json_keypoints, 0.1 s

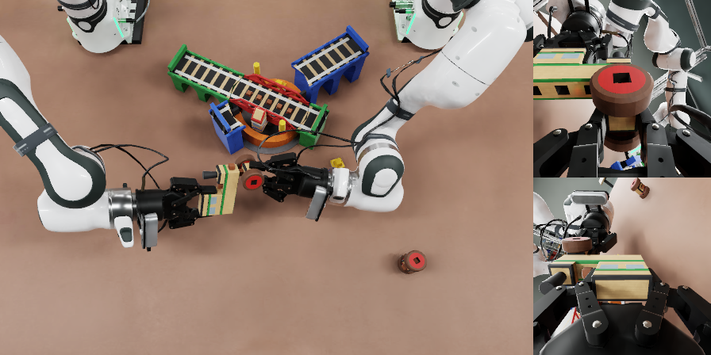R 608 -121 172, -16 93 -33, 55 -20 -81, 64. L 548 -22 209, -13 -97 18, -54 23 81, 32. Camera 859 22 1059, -33 -1 -94, 0 100 -1
{"right": {"points": [627.3, -232.3, 211.5, 584.6, -112.6, 205.9, 630.6, -129.1, 137.3]}, "left": {"points": [563.5, 95.0, 186.6, 533.4, -15.9, 229.7, 561.7, -27.7, 187.8]}}

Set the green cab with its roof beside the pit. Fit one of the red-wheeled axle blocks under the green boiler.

{"right": {"points": [627.0, -232.8, 212.0, 595.3, -117.3, 189.1, 619.4, -126.2, 153.3]}, "left": {"points": [564.4, 94.9, 185.6, 543.2, -19.9, 215.2, 554.2, -24.3, 198.9]}}
